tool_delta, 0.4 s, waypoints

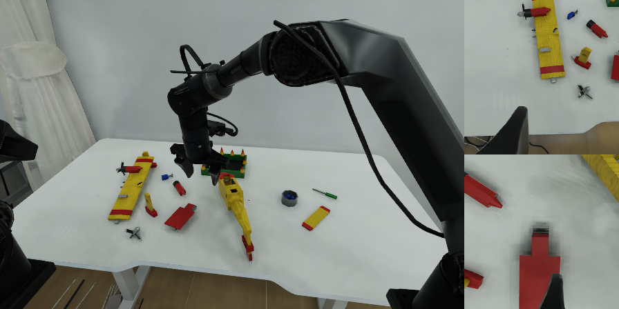R -74 366 493, 3 98 20, 92 5 -38, 67. L -332 167 293, 11 66 74, 99 0 -14, 100. Camera 511, 0 52 85, 100 0 0

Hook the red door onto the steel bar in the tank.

R441451572494501502498
